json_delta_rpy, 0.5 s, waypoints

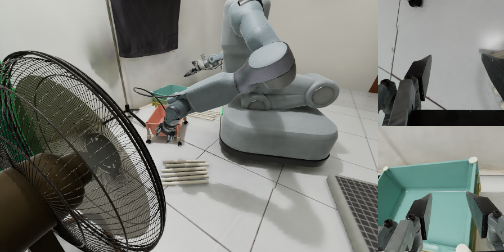R 399 -506 300, 85 5 -52, -11 -95 -28, 40. L 353 341 151, 42 -33 -85, -87 11 -48, 56. Camera 76 1033 657, 16 -85 -50, -98 -19 0

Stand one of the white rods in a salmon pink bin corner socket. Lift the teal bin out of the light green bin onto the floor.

{"right": {"position": {"x": 61.0, "y": -30.0, "z": -65.0}, "rotation": {"roll": -5.2, "pitch": 17.7, "yaw": -11.7}, "grip": 0.39}, "left": {"position": {"x": -54.9, "y": 1.2, "z": -52.0}, "rotation": {"roll": 20.2, "pitch": 5.4, "yaw": -28.7}, "grip": 0.29}}
